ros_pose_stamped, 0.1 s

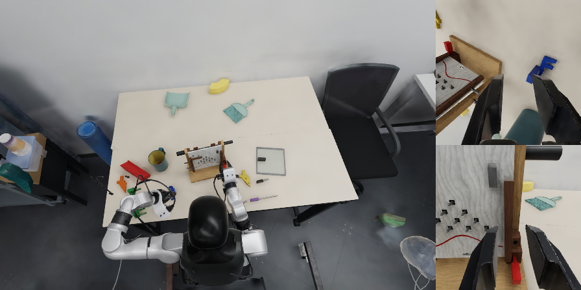R 356 -51 134, 98 21 -7, 21 -98 0, 27. L 216 183 102, 31 -47 -83, -29 78 -55, 29. Camera -85 -32 1110, 48 0 -88, -3 -100 -2
right_pose: {position: {x: 0.3559, y: -0.0510, z: 0.1343}, orientation: {x: -0.726, y: -0.076, z: -0.680, w: 0.073}}
right_gripper: {position: 0.0271}
left_pose: {position: {x: 0.2159, y: 0.1834, z: 0.1025}, orientation: {x: -0.189, y: 0.937, z: -0.272, w: 0.112}}
left_gripper: {position: 0.0295}

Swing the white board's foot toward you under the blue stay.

right_pose: {position: {x: 0.3559, y: -0.0509, z: 0.1346}, orientation: {x: -0.726, y: -0.075, z: -0.679, w: 0.073}}
right_gripper: {position: 0.0275}
left_pose: {position: {x: 0.2297, y: 0.1861, z: 0.0940}, orientation: {x: -0.176, y: 0.952, z: -0.190, w: 0.166}}
left_gripper: {position: 0.0305}
